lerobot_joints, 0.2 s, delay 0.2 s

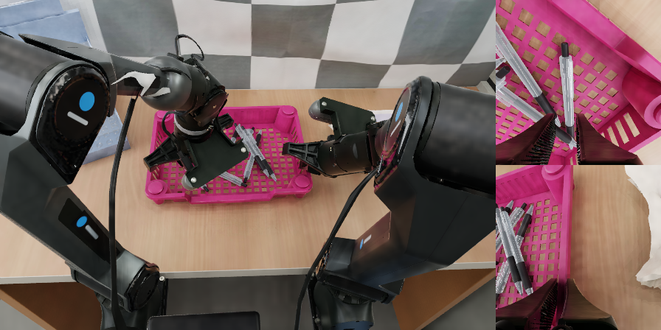R joints -21 78 -18 66 31 -73, 239 -132 44, 50 34 -80, 4 -93 -37, 7. L joints -30 87 -40 24 43 97, 248 90 45, 24 18 -95, -61 79 -1, 18. Camera -192 1 581, 62 -3 -78, -2 -100 2
{"right_j1.pos": -20.7, "right_j2.pos": 78.2, "right_j3.pos": -18.3, "right_j4.pos": 66.0, "right_j5.pos": 30.7, "right_j6.pos": -73.2, "right_grip.pos": 7, "left_j1.pos": -30.3, "left_j2.pos": 87.2, "left_j3.pos": -39.7, "left_j4.pos": 24.2, "left_j5.pos": 43.0, "left_j6.pos": 97.0, "left_grip.pos": 18}

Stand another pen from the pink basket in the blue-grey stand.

{"right_j1.pos": -21.0, "right_j2.pos": 78.7, "right_j3.pos": -18.2, "right_j4.pos": 65.0, "right_j5.pos": 31.1, "right_j6.pos": -72.5, "right_grip.pos": 1, "left_j1.pos": -29.7, "left_j2.pos": 92.6, "left_j3.pos": -36.4, "left_j4.pos": 29.8, "left_j5.pos": 35.5, "left_j6.pos": 90.7, "left_grip.pos": 18}
